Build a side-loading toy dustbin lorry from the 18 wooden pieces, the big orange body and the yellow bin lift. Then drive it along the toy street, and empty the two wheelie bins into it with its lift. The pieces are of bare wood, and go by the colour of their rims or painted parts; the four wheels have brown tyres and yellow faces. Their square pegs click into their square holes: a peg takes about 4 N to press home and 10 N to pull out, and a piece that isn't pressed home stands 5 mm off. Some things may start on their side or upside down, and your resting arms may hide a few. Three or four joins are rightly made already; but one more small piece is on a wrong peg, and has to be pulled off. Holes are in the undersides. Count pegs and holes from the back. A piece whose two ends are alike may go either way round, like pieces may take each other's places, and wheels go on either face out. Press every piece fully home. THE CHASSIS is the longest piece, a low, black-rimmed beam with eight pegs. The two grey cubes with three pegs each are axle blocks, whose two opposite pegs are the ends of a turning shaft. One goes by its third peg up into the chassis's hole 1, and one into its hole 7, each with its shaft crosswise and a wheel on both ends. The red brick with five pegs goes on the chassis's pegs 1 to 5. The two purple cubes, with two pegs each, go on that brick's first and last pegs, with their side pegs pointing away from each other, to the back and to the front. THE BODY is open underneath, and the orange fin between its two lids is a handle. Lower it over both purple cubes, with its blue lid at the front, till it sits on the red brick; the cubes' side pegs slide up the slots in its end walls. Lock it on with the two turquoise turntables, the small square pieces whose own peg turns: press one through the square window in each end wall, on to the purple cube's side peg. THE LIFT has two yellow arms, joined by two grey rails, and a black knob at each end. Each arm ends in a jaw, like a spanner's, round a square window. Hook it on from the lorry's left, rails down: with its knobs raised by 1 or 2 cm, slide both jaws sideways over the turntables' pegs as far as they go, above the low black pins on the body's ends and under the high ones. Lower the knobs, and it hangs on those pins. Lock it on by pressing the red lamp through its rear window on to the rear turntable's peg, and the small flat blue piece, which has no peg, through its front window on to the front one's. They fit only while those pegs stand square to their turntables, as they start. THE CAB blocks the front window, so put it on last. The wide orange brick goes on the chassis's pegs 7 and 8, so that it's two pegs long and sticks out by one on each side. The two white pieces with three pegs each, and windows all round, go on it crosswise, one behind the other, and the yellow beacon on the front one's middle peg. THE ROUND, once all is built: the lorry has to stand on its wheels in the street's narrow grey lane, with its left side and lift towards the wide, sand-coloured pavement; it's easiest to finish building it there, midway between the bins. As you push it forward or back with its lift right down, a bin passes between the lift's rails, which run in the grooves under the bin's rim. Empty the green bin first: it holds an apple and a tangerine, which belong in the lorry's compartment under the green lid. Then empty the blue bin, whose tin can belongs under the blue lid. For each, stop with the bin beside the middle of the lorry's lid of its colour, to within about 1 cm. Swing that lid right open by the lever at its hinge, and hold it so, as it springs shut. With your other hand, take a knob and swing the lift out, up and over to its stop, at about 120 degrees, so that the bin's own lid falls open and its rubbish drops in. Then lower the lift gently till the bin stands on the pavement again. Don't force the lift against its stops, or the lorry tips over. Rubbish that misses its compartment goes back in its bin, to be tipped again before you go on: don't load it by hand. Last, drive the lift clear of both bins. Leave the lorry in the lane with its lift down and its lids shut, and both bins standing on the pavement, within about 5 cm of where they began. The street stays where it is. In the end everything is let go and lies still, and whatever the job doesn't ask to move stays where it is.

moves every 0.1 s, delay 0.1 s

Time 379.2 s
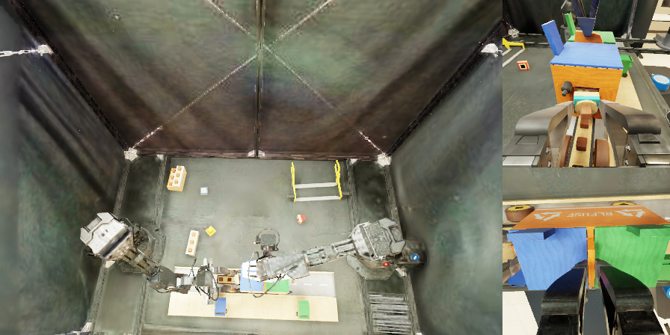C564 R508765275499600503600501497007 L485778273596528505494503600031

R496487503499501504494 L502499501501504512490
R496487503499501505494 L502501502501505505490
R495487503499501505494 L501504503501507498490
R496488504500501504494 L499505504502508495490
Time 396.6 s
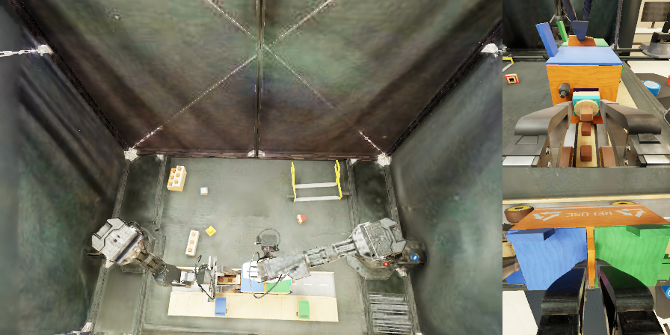C564 R508765274499600503600501497007 L487779272599514497503501600031

R497486504500502504494 L492514503501500505514
R497486504499502504494 L496507502501501503495
R496486504499502504494 L499498499501501500495
R496487504499502504494 L490500501501501500495
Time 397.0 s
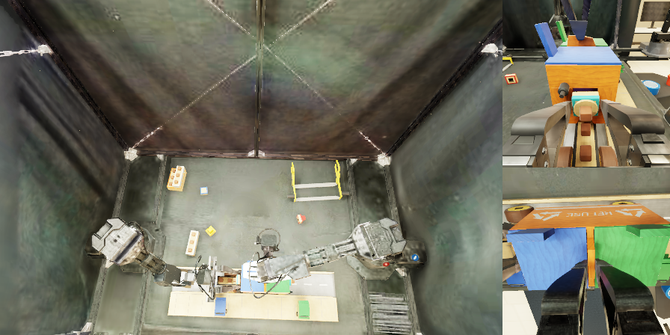C564 R508765274499600503600501497007 L487779272599514497503500600031

R496486504499502505494 L481503502500500501495
R497486504500502504494 L474505502500500503495
R498487503500502504494 L472506502499500504495
R498486504500502504494 L479508506497497508508
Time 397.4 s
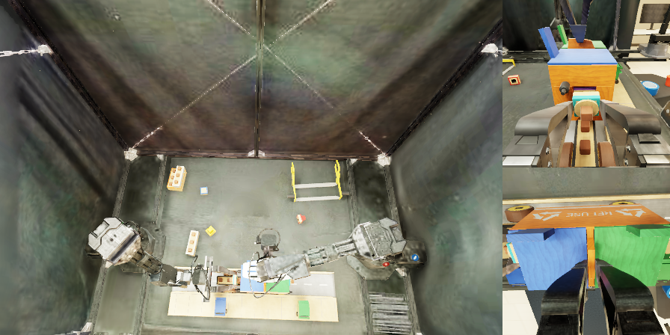C564 R508765274499600503600502497007 L482778272599513497503500600031

R497486503499502504494 L486509509495495512500
R498486503499502504494 L490513513493493517500
R498486504500502504494 L490514516492491519500
R498486504500502504494 L491514516490490520500
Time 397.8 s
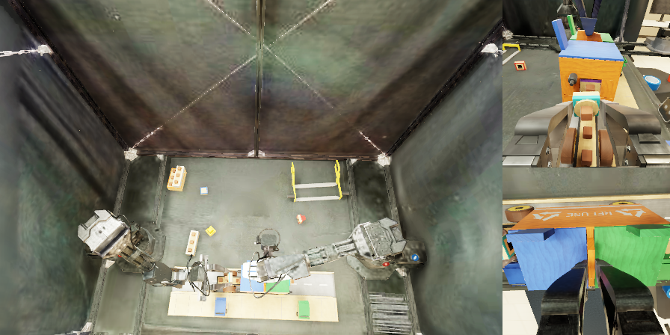C564 R508765274499600503600502497007 L479779275596527503495507600031

R498486503499502504494 L492513516490490520500
R498487504499502503494 L492513515489490520500
R498486504500502504494 L492513514489490520500
R497487504500502504494 L492512513488490519500
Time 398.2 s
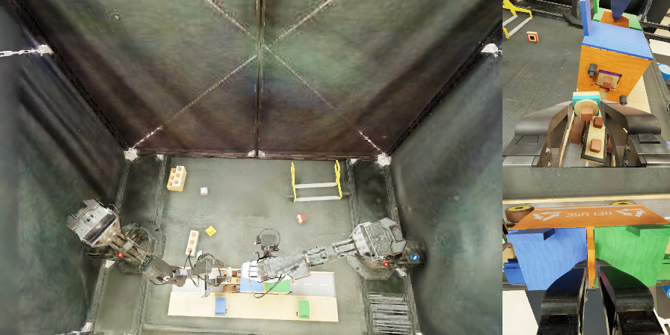C564 R508765274499600503600502497007 L478781280587548510481515597031

R497487503499502504494 L492511512488490519500
R498487504500502504494 L492511512487490518500
R498486503499502503494 L492511510487490518500
R497486503499502504494 L493511510487489518500
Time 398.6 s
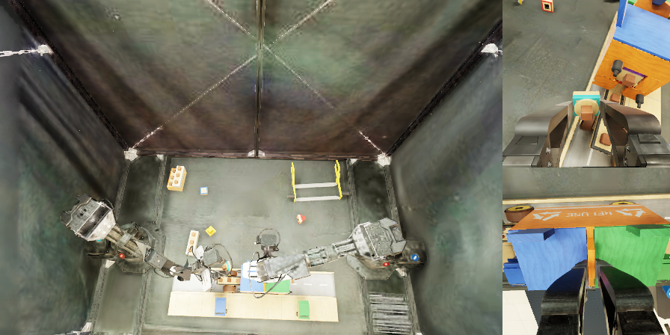C564 R508765274499600503600501497007 L475784285573567513466519592031

R497487504500502504494 L494509509486489517500
R497485503499502504494 L494509509486489517500
R498487504499502503494 L494510509486488517500
R497487503499502504494 L495510509487488517500
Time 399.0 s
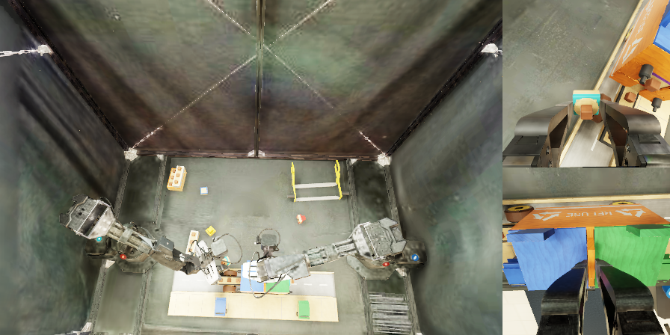C564 R508765274499600503600501497007 L473786289556582512452520585031

R497487502499502504494 L496509509487488517500
R497486503500502504494 L495510510487488517500
R498485504500502504494 L496509510487488516500
R497485504499502504494 L496509511488487516500
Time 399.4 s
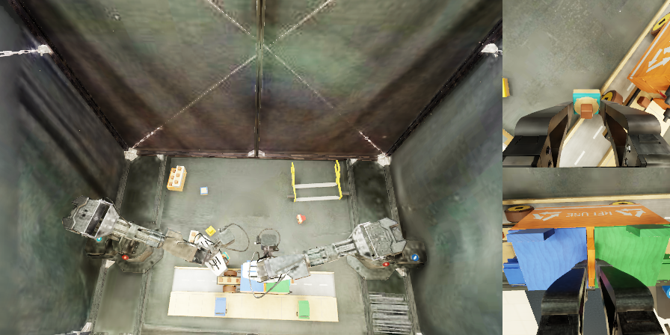C564 R508765274499600503600501497007 L471787293536593506438519576031

R497487503499502504494 L496509510489488516500
R497487504500502504494 L497509511489488516500
R498487504500502503494 L496509511490489517500
R498486503499502504494 L497508512490489516500
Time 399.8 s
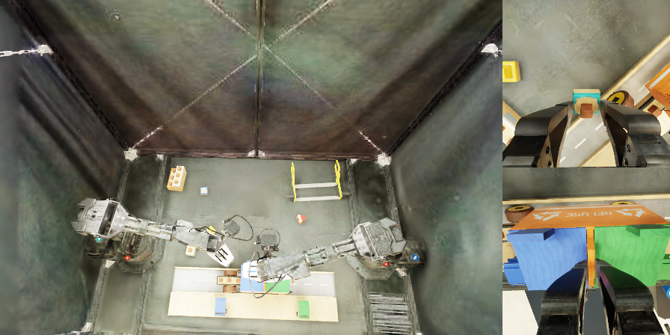C564 R508765274499600503600501497007 L469789297515599498426513566031

R497486504499502504494 L496509511490489516500
R497487504500502504494 L498507511490488516500
R498487504500502504494 L497508512490488516500
R498486503499502503494 L497516508492492512500
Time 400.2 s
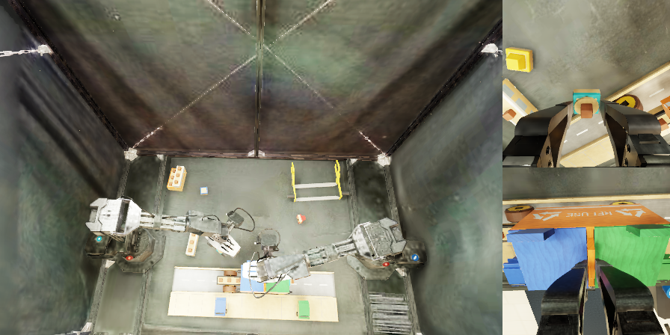C564 R508765274499600503600501497007 L467790301495599487417503555031

R498487503499502503494 L498522505495494507500
R498486503500502504494 L498524502497496504500
R497486504500502504494 L499522501498496503500
R497486505499502504494 L498517501499497502500
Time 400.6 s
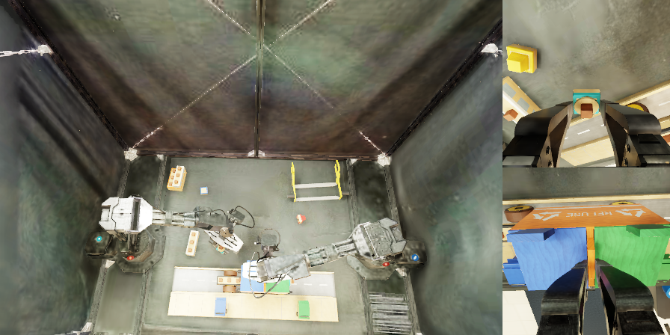C564 R508765274499600503600501497007 L467796302489598482415500552031

R497487504499502504494 L498516502499497501500
R497485503499502504494 L498516501
R497487503499502504494 L496517500
R497487503500502504494 L497516501
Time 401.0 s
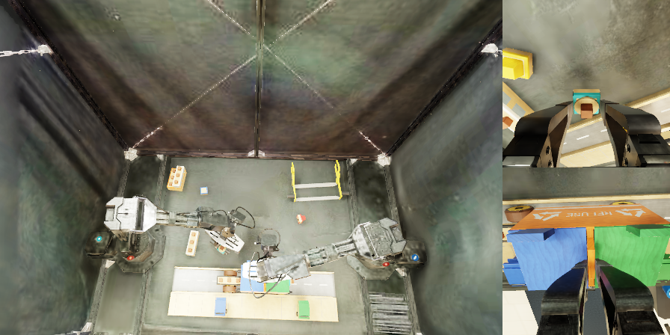C564 R508765274499600503600501497007 L467799302489598482415500552031

R498486504499502504494 L497516501
R497487504500502504494 L497516501
R497487504500502504494 L496513501
R497485504500502504494 L496510501
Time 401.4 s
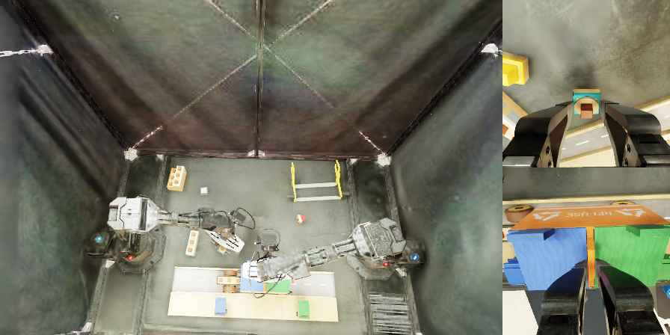C564 R508765274499600503600501497007 L467802302489598482415500552031

R498486503499502504494 L495509500
R497487504500502504494 L496508501
R497485504499502504494 L496508501
R497487503499502504494 L497507500
R498487503499502503494 L496507501
R498486503499502504494 L497506502
R497486503499502504494 L496507501
R497486504500502504494 L496507501
R498487504500502504494 L496507501
R497486503499502504494 L497506500
R498486503499502504494 L498505501
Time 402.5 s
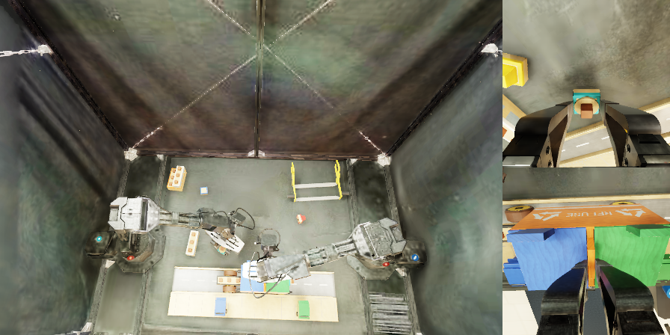C564 R508765274499600503600502497007 L467802302489598482415500552031

R498486504499502503494 L498505501
R498487503499502503494 L497506500
R497487504500502504494 L497505501
R497486504499502504494 L497504500
R497486503499502504494 L498504500
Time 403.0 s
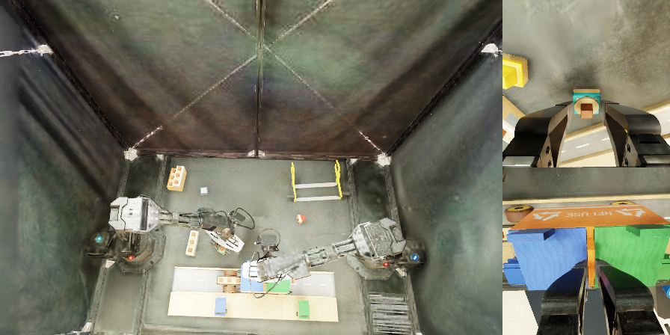C564 R508765274499600503600501497007 L467803302489598481414500551031

R497487503499502504494 L498503500
R497487504500502504494 L498503500
R497485503499502504494 L498503500
R497486503499502504494 L498504500
R497487503499502504494 L498503500
R497487503499502504494 L498503500
R498487503499502503494 L498503500
R498487504500502503494 L498503500
R498486504500502504494 L498506499
R496486503499502504494 L498508498500498501500
R497486503499502504494 L498510497
R497486503499502504494 L497509497499498501500
R497487504500502504494 L498509497
R497486504500502504494 L498511498
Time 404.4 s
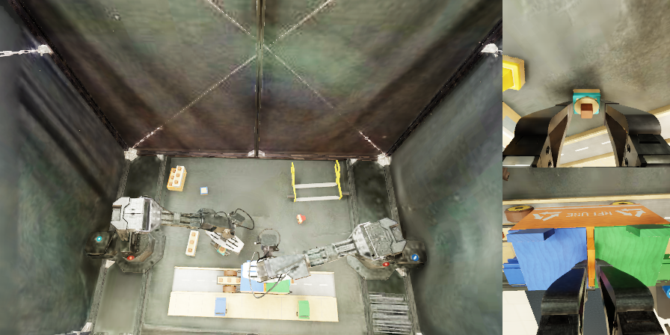C564 R508765274499600503600501497007 L467805302488597481413500550031

R497487503499502504494 L498510498
R497487503499502504494 L498509499
R498487503499502503494 L500500500
R498486503499502503494 L500500500
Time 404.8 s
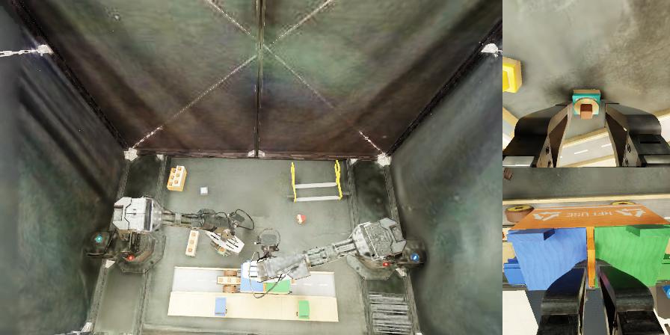C564 R508765274499600503600501497007 L467806302488597480413500550031

R497487503500502504494
R497487504499502504494 L501501501
R497486503499502504494
R497487504499502504494 L502501501500500499514
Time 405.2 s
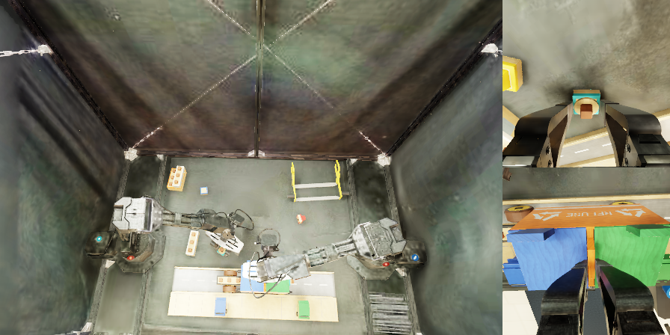C564 R508765274499600503600501497007 L466806302488597480413499550031

R498487505500502503494 L502501501500500499510
R497487504500502503494 L502501501
R498486503499502504494 L502501500
R497487504500502504494
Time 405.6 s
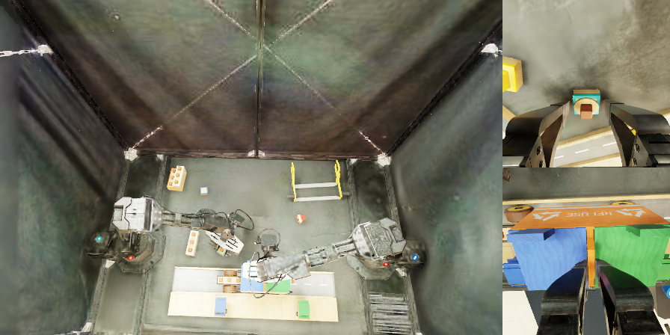C564 R508765274499600503600501497007 L466806302488597480414499551041

R497487504500502504494 L502500501
R497486503499502504494
R497486504499502504494 L502501501
R498487503499502503494 L501497499
R497487504500502504494 L501493498501501498500
R496486503499502504494 L501493498
R497486503499502504494 L503493498
R497486503499502504494 L502496498
R497487503499502504494 L502496498
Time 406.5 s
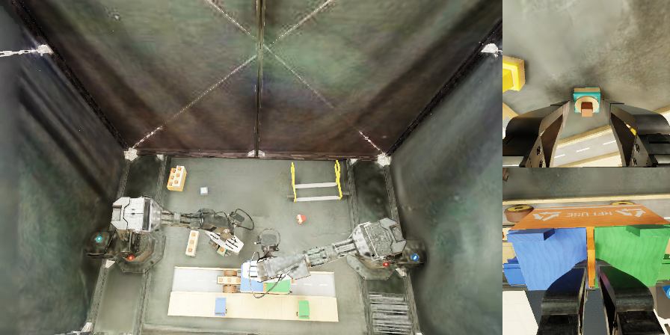C564 R508765274499600503600502497007 L466805302488597481414499551041

R497487503499502504494 L502497498
R497485504499502504494 L501498498
R497487504500502504494 L502497498
R497487503499502504494 L502497498
R497486503499502504494 L501497498
R497486504499502504494 L502497498
R498486503499502504494 L502497498
R497486503499502504494 L501497498
R497487503499502504494 L502497498
R498486503499502503494 L501497498
R497486503499502504494 L502497498
R497487503499502504494 L501497498
R498486503499502504494 L501497498
R498487503499502503494 L501497497
R497487503499502504494 L502497497
R497486503499502504494 L502497499
R497487503499502504494 L502497497
R497486503499502504494 L501497498
R498486503499502504494 L501497498
R498486503499502504494 L502497498
R497485504499502504494 L502497498
R497486503499502504494 L502497498
R497487504499502504494 L502497498
R497486503499502504494 L502496498
R498487503499502503494 L504495498
R498486503499502504494 L503495498500499498460
R497487503499502504494 L504495498500500498460
R497486503499502504494 L504495498500499498470
R498487503499502503494 L504496499500499498471
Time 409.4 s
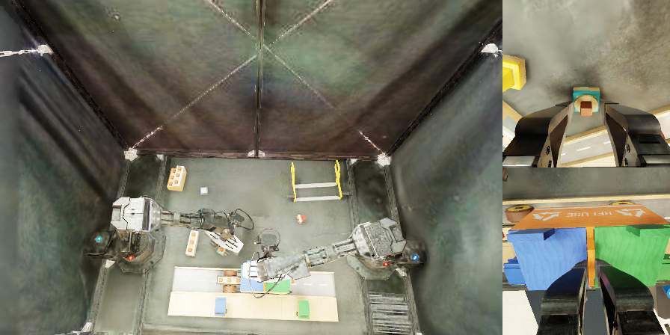C564 R508765274499600503600501497007 L466805302487597481414499551031

R498486503499502504494 L504496499500499498471
R497487504500502504494 L505484499
R497487502499501504494 L506471499500499497490
R497486503499502504494 L507456498501500497490
R498486503500502504494 L506447500501500497490
R497487503499502504494 L504454496504502493490
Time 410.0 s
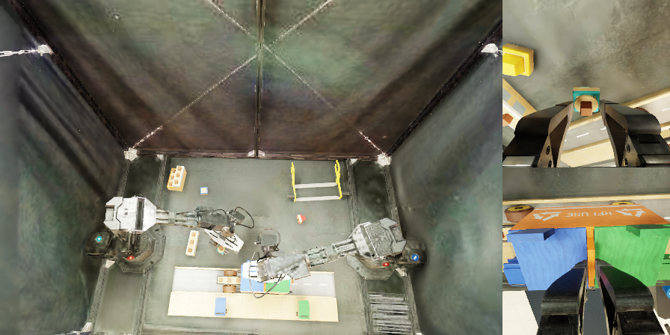C564 R508765274499600503600501497007 L466793302488597481414500551031

R497487504499502504494 L503465491507504488490
R498487503499502503494 L505479486509507484490
R498487503499502503494 L504491484510509483490
R497487504500502504494 L503498485511509482490
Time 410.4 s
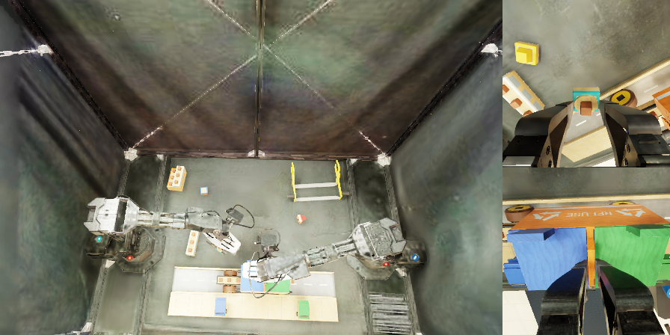C564 R508765274499600503600501497007 L468785299502600490418507557030

R497486503499502504494 L504499486511508481490
R497487504500502504494 L504499485511509482490
R498486504500502504494 L504499485511509482490
R497487503499501504494 L504500485511509482490
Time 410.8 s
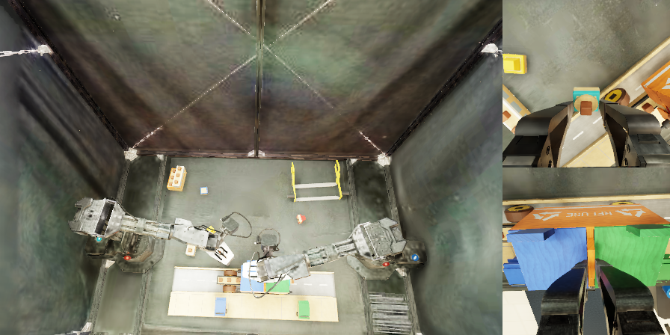C564 R508765274499600503600501497007 L469784295523597503426515566030

R497487503499502504494 L504500484511510482490
R497488504500502503494 L505498485511510482490
R498487503500502503494 L504499484511511482490
R497487504500502504494 L504499484511511482490
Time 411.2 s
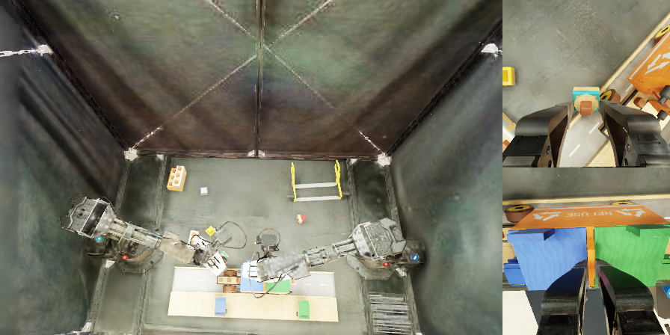C564 R508765274499600503600501497007 L470784291544589513436520574030

R497487504499502504494 L503500484512512483490
R497487503499502504494 L503501484513513483490
R498487504499502503494 L502501484513513483490
R497487503500501504494 L501501483513513484490
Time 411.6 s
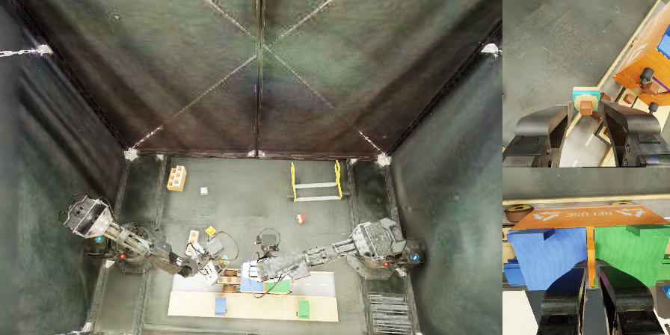C564 R508765274499600503600501497007 L472783287564575519448523583030

R497486505500502504494 L502501483513513484490
R497487503499502504494 L502502484514512484490
R497487504500502504494 L501503485514512484490
R497486503499502504494 L500503484514512484490
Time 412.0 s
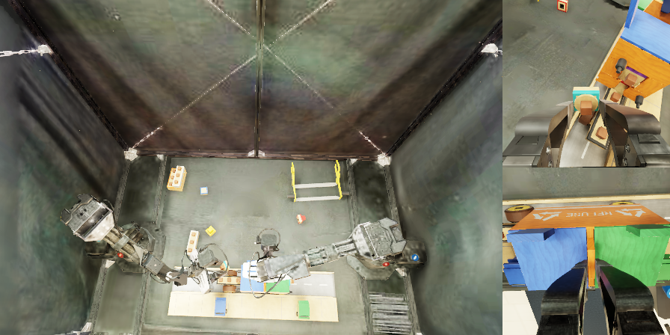C564 R508765274499600503600501497007 L473782282580556520463520590030

R498486503499502504494 L500502484514512484490
R497486503499502504494 L500503485514511484490
R497485503499502504494 L500502484514511484490
R498487503499501503494 L500501484513511483490
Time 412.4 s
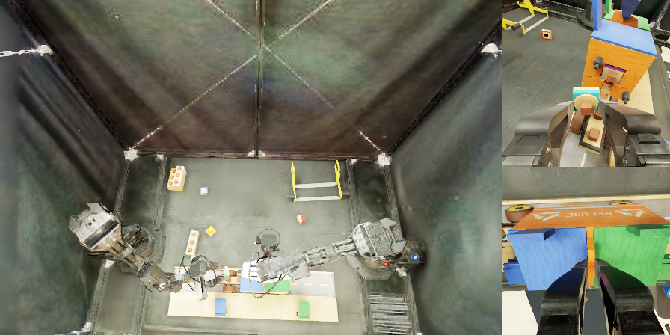C564 R508765274499600503600501497007 L474781278592535518476513596030

R497486503499502504494 L499501484513511483490
R497487504500502504494 L503501485511509485490
R497486503499502504494 L505501487510508487490
R497487503499502504494 L504501492506505492490
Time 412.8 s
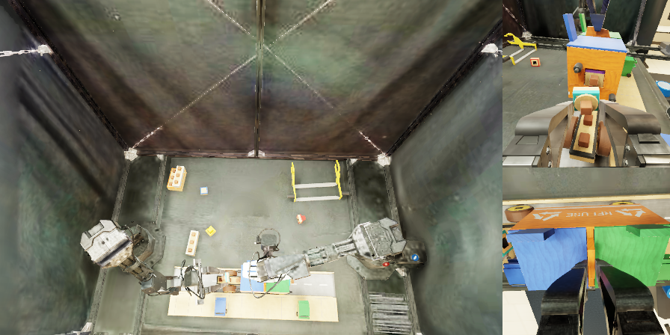C564 R508765274499600503600501497007 L476780273598515512488503599030

R498486503499502504494 L506501495503503495490
R498485503499502504494 L508501496501502498490
R498486503499502504494 L509501499
R498486503499502504494 L509501500
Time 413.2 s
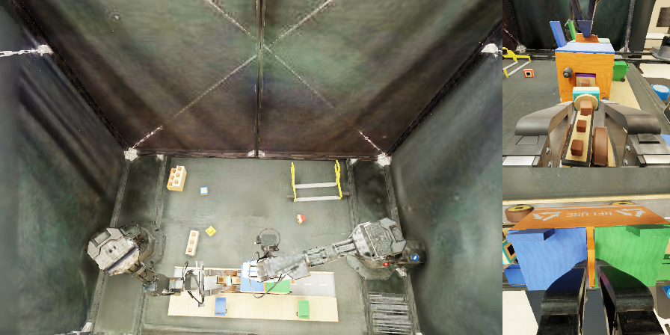C564 R508765274499600503600501497007 L478780271599510509491501600030

R498488503500502503494 L508503500501500500490
R497486503499502504494 L508503499
R498487504499502503494 L506503499
R498487504500502503494 L503502500
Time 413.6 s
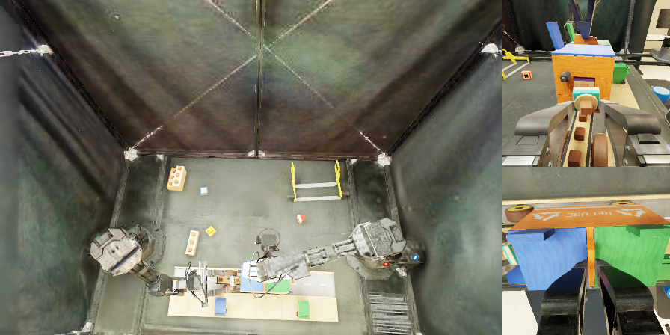C564 R508765274499600503600501497007 L481780271599509509491501600030

R497487503499502504494 L500503500
R497487503499502504494 L500503500
R497486503499502504494 L500502500
R498486504499502503494 L500504501
R498486503499502503494 L500503500
R498487503499502504494 L500503500
R497487503499502504494 L500503500
R497487503499502504494
R498486502499502504494 L499502500
R497486503499502504494
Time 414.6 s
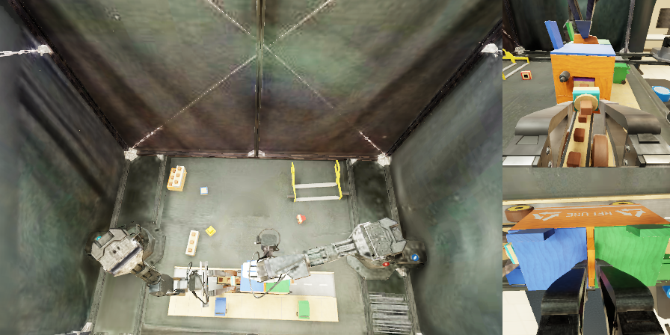C564 R508765274499600503600501497007 L481780271599510509491501600030

R498487504500502503494
R497486504500502504494
R497486503499502504494
R497486503499502504494
R497486503499502504494
R497486503499502504494
R497487503499502504494
R497486503500502504494
R498487503499502503494
R498487503499502503494
R497487502499502504494
R497486504500502504494
R497486503499502504494
R497487503499502504494
R498490503499502503494 L502500500
R499494503500502501494 L505499500500501501490
R499494504 L507500501
R499494503 L508500500
R497493504500502503494 L508499498
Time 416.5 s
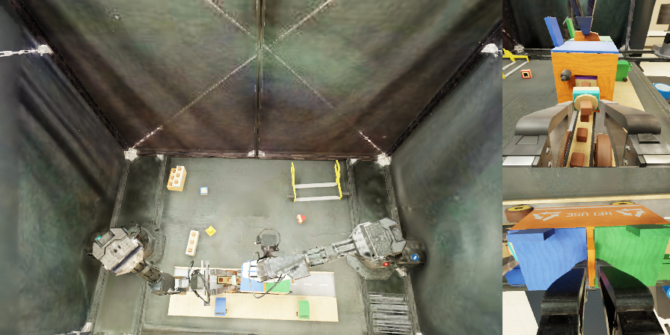C564 R508765274499600503600501497007 L483781272599511508492500600030

R497493504500502503494 L508498497
R497494503 L506499505499498500490
R498494500499501502494 L504500510499497500490
R498494500 L503498511499497500490
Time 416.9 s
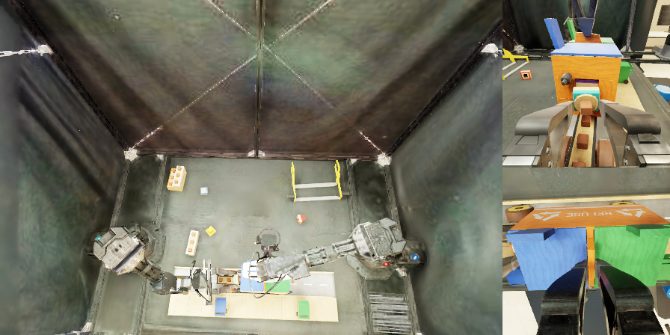C564 R508765275499600503600501497007 L484781273599511509491500600030

R498494499 L503497512499497499490
R498493499 L503496514499496499490
R498494500 L503495515499496499490
R498494500 L503495515499496499490
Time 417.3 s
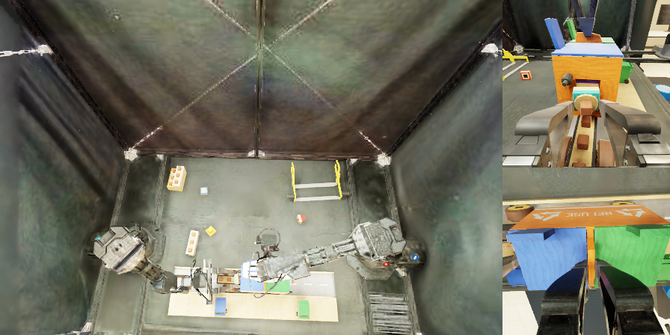C564 R508765275499600503600501497007 L484781273599511508492500600030

R498494499 L503496515499496499490
R498494499 L503495514499495499490
R498495500 L504492513499495498490
R499495499 L504493513499495498490
